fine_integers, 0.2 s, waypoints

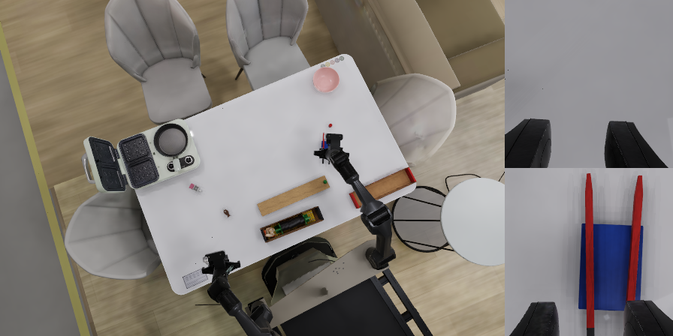R 525 -292 85, 34 -17 -93, -45 -89 0, 33. L 286 341 159, 35 -11 -93, -27 -96 1, 25. Camera 401 135 1497, 13 -5 -99, -42 -91 -1
52466,-29219,8505,29167,-6938,5737,3283,28565,34057,15929,29991,-4104,5751,2536

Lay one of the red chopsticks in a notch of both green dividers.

53794,-29951,5343,29199,-6989,5758,1961,28538,34084,15971,29979,-4068,5793,2624
